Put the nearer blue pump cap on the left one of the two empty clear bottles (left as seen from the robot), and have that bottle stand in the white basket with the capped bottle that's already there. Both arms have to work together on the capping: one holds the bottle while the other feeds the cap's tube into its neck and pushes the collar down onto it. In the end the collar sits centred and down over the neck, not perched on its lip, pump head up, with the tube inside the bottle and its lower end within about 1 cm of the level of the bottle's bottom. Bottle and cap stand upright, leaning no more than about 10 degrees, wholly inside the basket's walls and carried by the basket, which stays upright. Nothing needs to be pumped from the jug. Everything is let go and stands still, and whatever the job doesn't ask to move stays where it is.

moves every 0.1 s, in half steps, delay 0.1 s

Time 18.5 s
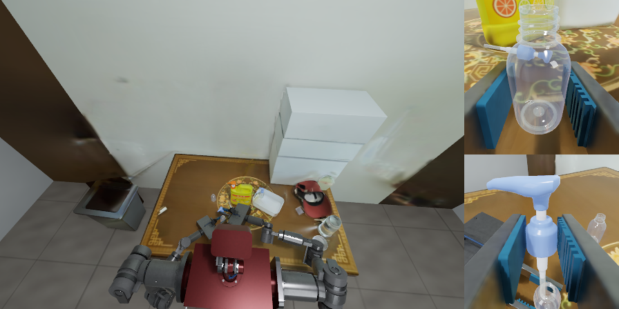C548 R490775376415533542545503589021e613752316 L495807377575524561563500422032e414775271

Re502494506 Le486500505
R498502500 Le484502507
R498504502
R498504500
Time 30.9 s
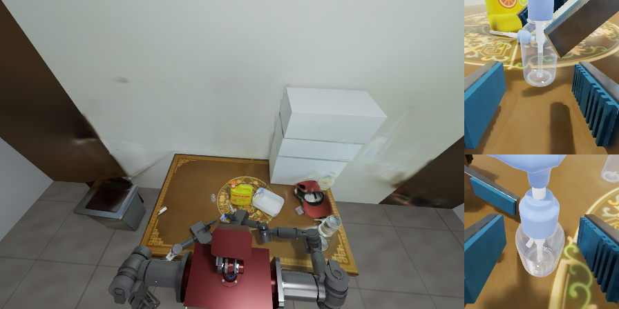C548 R493803375425555536544500590050e609742326 L485808367576524560562500422048e398773266

R500504500498500494500 L498500498
R500504500 L498498498
R498504500498500496500e494502500 L498498498
R500506500 L498498498
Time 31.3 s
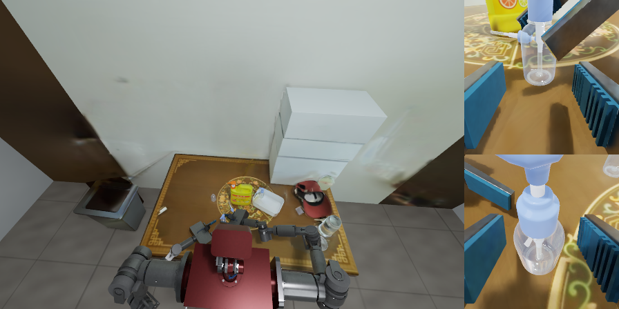C548 R493804375427559535543500590050e607739329 L485807367576524561562500422048e398773265

R500506498496502496500 L498498498
R500504500498500494500 L496500498
R500504502 L496500498
R500504500498500496500 L498498498
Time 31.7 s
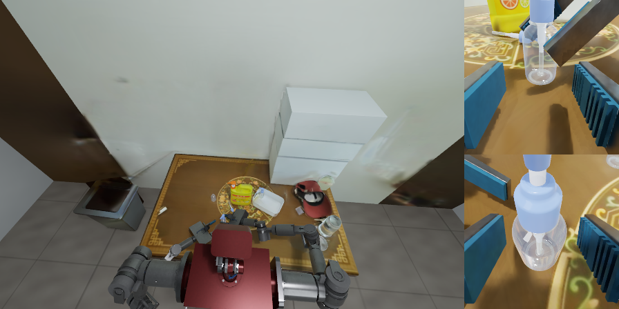C548 R493805375429561535544500590050e605738330 L484807367576524561563500422048e398772265

R500506500498500494500 L498498498
R498504500e492502501 L498498498
R498500500500500498500e498512494
hold
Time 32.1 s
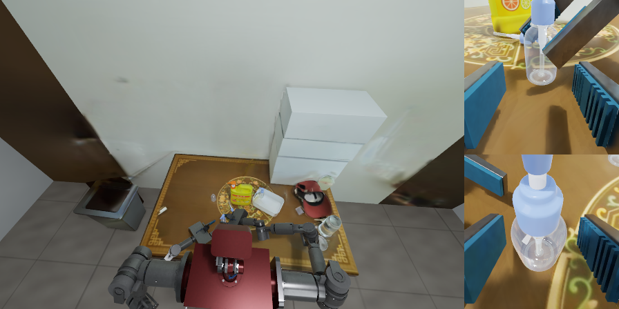C548 R492806375431564534543499590050e604736331 L483806366576524561563500422048e397772264

hold
hold
hold
R500500500498500500495
R500500500498500500495
